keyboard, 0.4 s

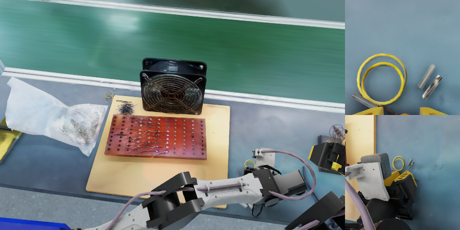R 391 742 346, -39 76 52, 85 52 -11, 94. L 263 955 407, 6 74 67, 99 2 -12, 22. Camera 968, 0 84 55, 100 0 0

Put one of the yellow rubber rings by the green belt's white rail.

L> r1 x1
